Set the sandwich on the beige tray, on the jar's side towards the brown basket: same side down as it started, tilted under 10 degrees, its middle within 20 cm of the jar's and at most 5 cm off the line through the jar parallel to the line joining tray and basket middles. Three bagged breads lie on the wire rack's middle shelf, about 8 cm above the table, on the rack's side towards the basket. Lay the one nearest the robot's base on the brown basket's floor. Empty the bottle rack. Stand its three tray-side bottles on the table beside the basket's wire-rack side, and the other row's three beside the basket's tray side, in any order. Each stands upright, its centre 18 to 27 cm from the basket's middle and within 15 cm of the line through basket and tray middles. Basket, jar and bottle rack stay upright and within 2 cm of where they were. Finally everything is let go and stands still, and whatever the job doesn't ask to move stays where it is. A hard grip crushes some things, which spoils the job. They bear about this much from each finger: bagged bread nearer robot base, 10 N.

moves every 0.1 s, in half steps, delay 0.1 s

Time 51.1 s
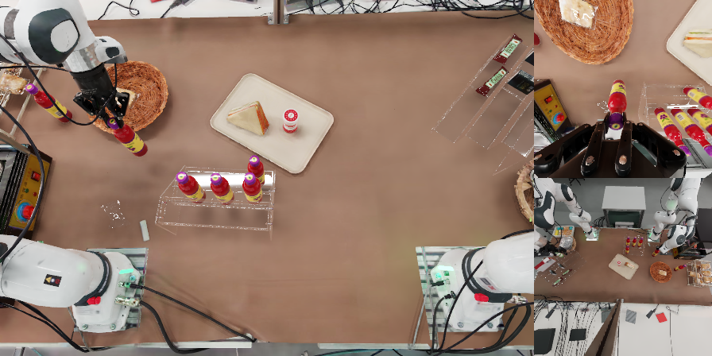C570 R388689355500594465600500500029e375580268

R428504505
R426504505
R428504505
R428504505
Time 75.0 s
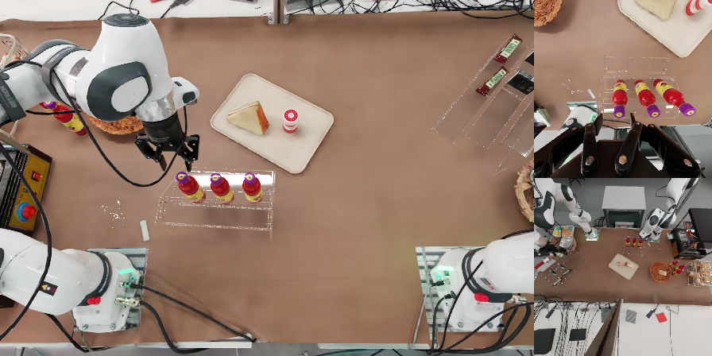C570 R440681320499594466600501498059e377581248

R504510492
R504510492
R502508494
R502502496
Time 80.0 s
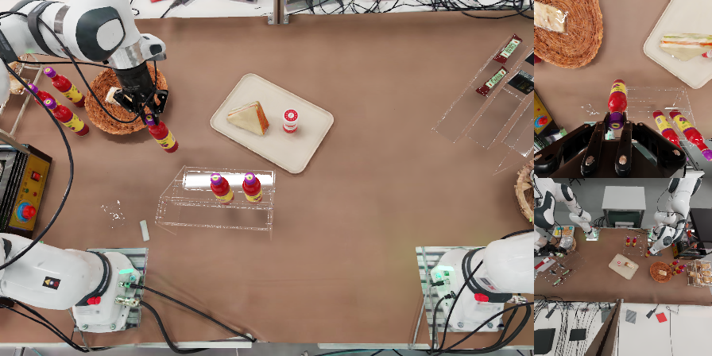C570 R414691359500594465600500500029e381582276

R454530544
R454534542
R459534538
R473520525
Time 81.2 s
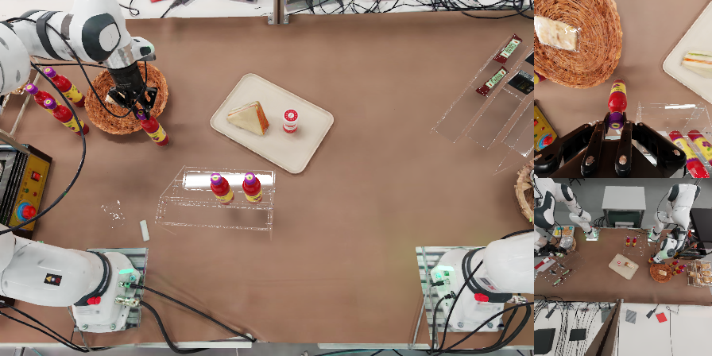C570 R400708372500594465600500500029e382587292

R494510502
R496502502
R496504502
R496506502
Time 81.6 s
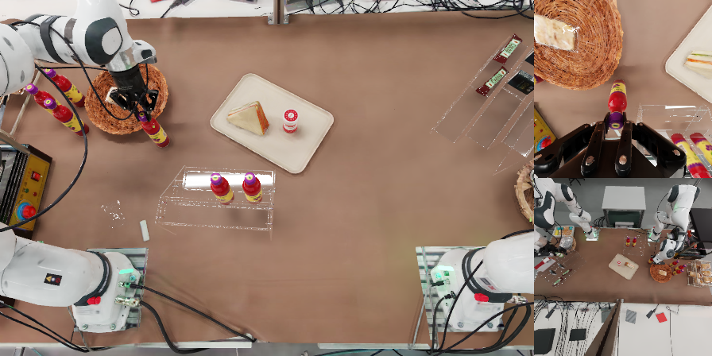C570 R400710372500594465600500500029e382587293

R496506502
R496504502
R496504502
R496504502
R496504502
R496504502
R496504502
R496504502
R496504502500500500530
R496504502500500500529
R496480502500500500529
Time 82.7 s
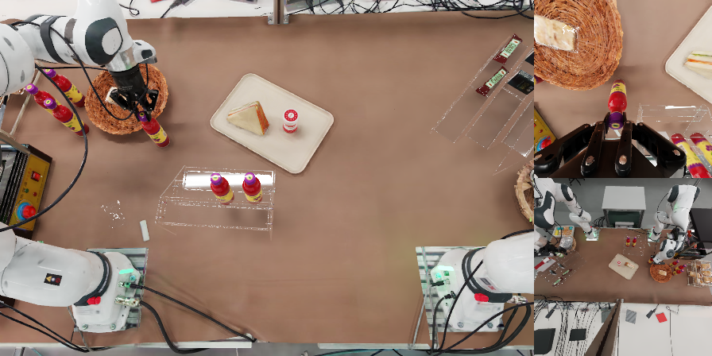C570 R400711372500594465600500500036e382587292

R498452500500500500522
R515414487500500500512
R531404471
R548432458
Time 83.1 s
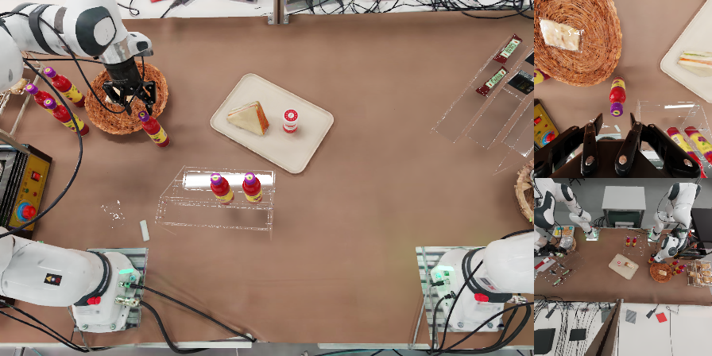C570 R403698370500594466600500499058e382585287

R552464456
R550484456
R552478456
R552470456
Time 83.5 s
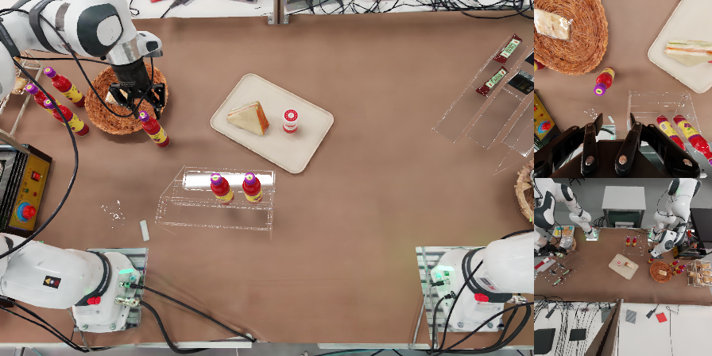C570 R414692362500594466600500499058e382583279

R550472452
R550476454
R552476454
R552474454
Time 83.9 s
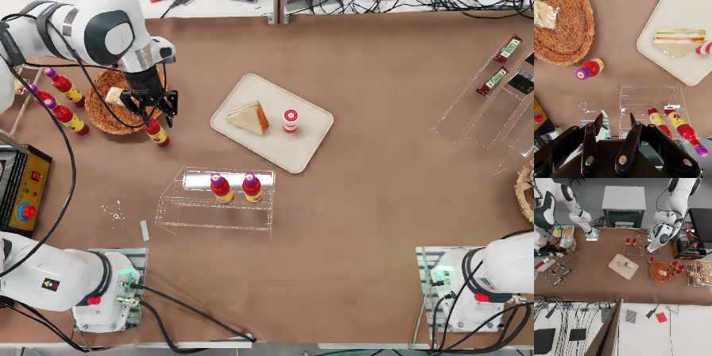C570 R425687352500594466600500499058e382581272

R550474456
R550474456
R552474454
R552474454
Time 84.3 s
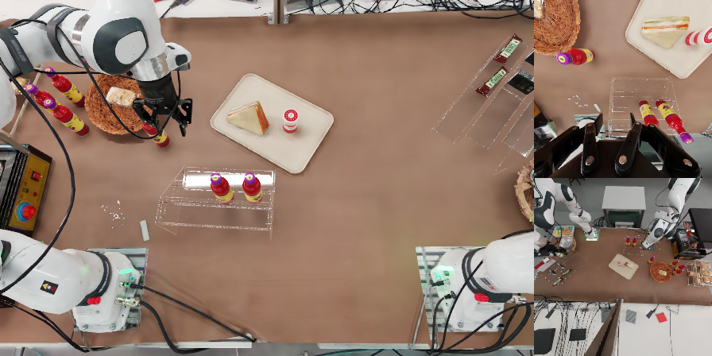C570 R436683343500594466600500499058e382580267

R550476454
R550476454
R552482452
R552486452
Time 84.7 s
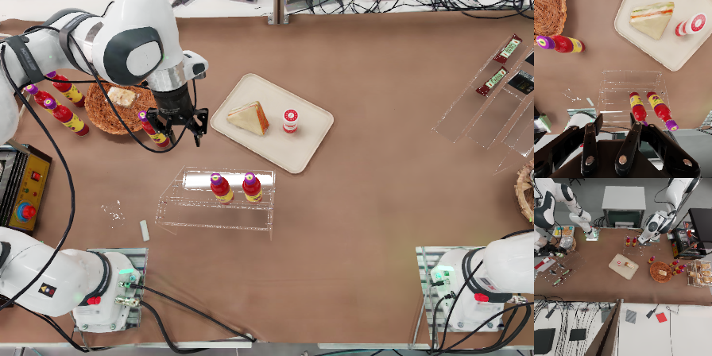C570 R446679335500594466600500499058e382580264

R552490454
R548496458
R541500464
R533502471
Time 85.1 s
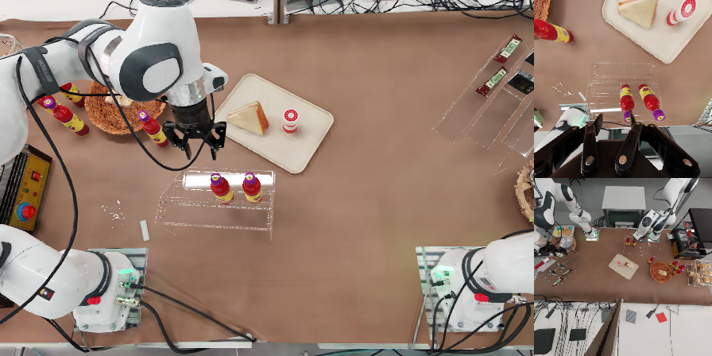C570 R457679325500594466600500499058e382580262

R523506477
R515512483
R511514486
R508510488
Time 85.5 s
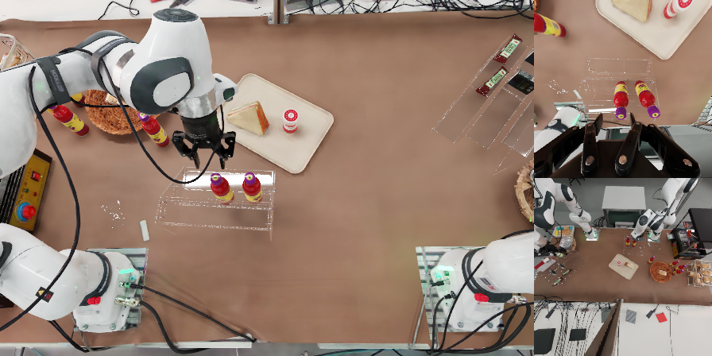C570 R461681321500594466600500500058e383580261

R508506488
R506506490
R506506490
R506504492
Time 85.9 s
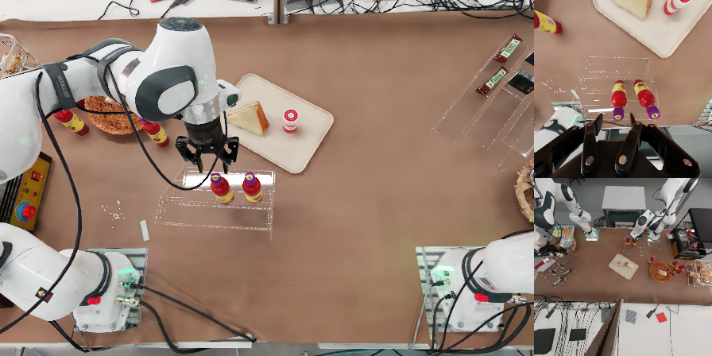C570 R462683320500594466600500500058e383580261

R504502494
R502502498
hold
hold
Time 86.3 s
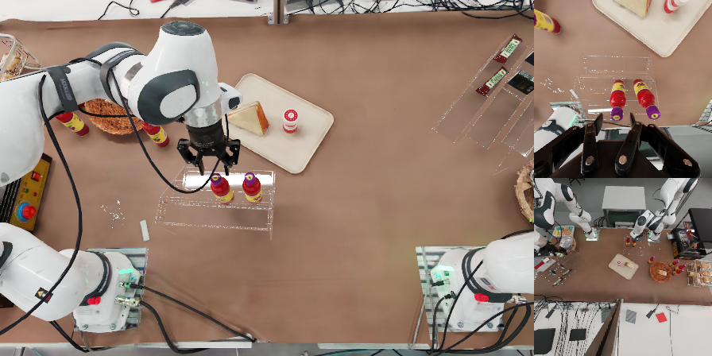C570 R463684319500594466600500500058e383580261

hold
hold
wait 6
R498512494
R498522490
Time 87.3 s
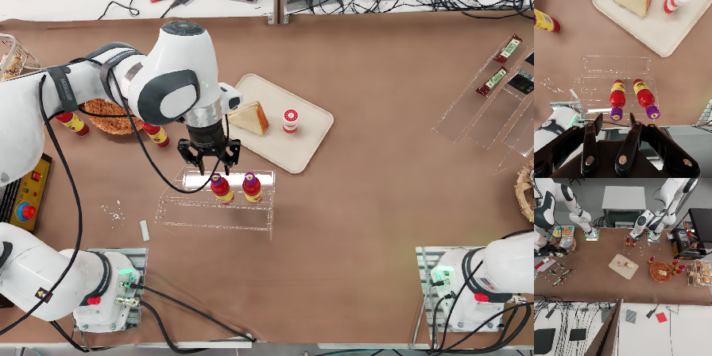C570 R463684318500594465600500500058e383580261

R498528490
R500522494
R500514494
R500510496
